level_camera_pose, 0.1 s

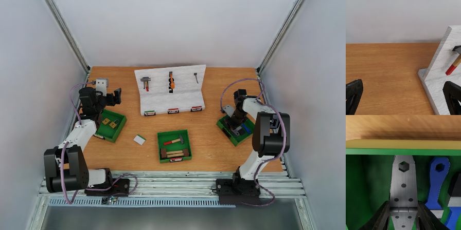R 326 915 463, 0 100 2, 84 -1 54, 30. L -299 738 573, 17 35 92, 98 -9 -15, 92. Camera 951, 1 86 50, 100 -1 0
R581729366500600502584499554030 L425685393517535592598491485092

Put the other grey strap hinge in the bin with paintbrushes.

R580731364499600501584500554000
